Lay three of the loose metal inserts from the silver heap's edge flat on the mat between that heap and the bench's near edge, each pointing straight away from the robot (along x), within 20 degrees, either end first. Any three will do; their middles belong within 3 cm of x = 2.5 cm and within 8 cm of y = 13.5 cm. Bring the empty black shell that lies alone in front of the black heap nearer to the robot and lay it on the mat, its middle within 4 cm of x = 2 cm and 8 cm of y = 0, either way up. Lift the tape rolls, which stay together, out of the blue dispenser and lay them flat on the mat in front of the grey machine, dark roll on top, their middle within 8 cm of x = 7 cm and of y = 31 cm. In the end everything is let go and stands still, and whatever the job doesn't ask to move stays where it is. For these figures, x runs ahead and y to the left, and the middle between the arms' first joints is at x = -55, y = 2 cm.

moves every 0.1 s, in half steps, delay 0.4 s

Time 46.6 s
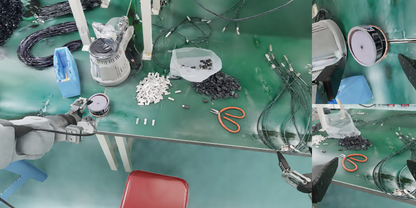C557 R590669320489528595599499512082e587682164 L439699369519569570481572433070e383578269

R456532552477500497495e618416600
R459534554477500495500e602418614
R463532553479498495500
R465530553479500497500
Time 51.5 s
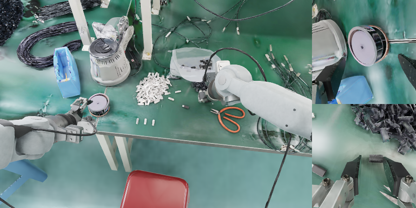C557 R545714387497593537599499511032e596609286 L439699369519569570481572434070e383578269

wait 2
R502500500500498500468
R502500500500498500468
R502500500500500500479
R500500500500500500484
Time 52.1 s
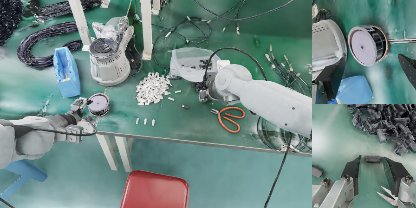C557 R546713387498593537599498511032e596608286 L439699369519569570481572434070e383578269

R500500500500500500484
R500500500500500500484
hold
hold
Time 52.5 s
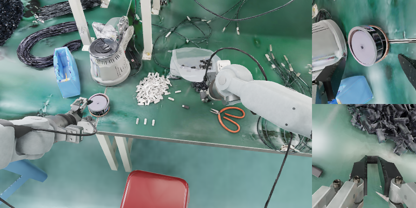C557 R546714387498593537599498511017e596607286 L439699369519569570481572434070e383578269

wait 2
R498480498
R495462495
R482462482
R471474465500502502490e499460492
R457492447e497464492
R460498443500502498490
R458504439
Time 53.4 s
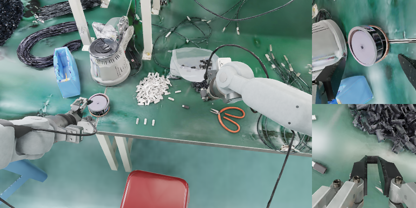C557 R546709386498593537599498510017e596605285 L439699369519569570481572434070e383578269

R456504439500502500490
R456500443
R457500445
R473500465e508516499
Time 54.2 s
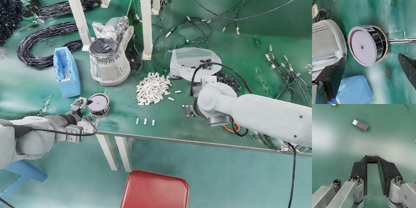C557 R531707367499593537600498507017e597598283 L439699369519569570481572434070e383578269

R488512487e506526503
R493514493e508534503
R495518495
R496516497
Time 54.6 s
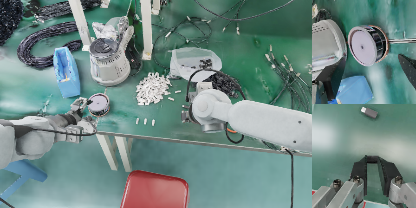C557 R528709362499593537600498506017e598602283 L439699369519569570481572434070e383578269

R498516498
R498514498
R500510498e504520501
R500504500e504518501
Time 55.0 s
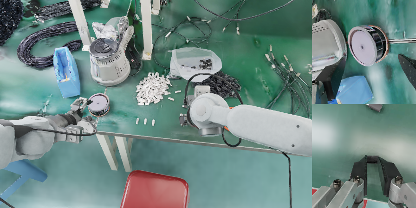C557 R527711361499593537600498506017e599605284 L439699369519569570481572434070e383578269

hold
hold
hold
hold
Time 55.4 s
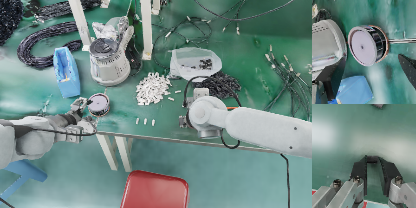C557 R526713360499593537600498506017e599608284 L439699369519569570481572434070e383578269

R500500500500502500525
R500498500500502500525
R499478492500500500521
R500460482500500500507
R499428474e527488476
R497408464e535488471
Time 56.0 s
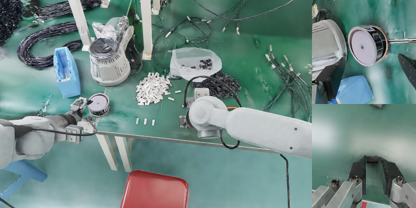C557 R526713361500593537600498505027e600608283 L439699369519569570481572434070e383578269

R491436479
R491476493
R499502496
R501502496
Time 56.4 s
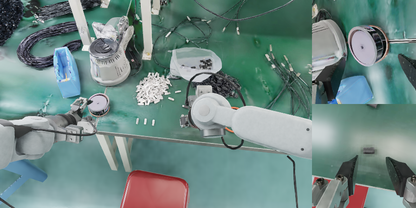C557 R527704356501593536600498505041e603606281 L439699369519569570481572434070e383578269

hold
hold
hold
hold
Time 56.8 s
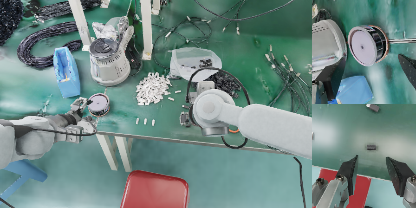C557 R526698355499593537600499505041e605605279 L439699369519569570481572434070e383578269

hold
hold
hold
hold
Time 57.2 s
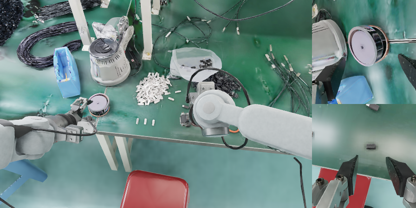C557 R526698354500593537600498505041e605605279 L439699369519569570481572434070e383578269

hold
hold
hold
hold
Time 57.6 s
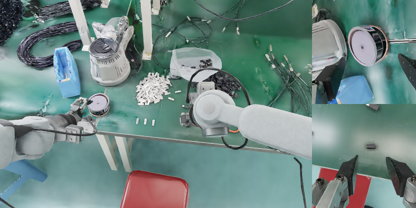C557 R526698354500593537600498505041e605605279 L439699369519569570481572434070e383578269

hold
hold
hold
hold
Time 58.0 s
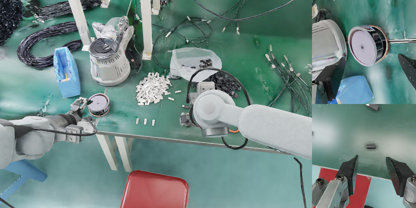C557 R526698354500593537600498505041e605605279 L439699369519569570481572434070e383578269

done
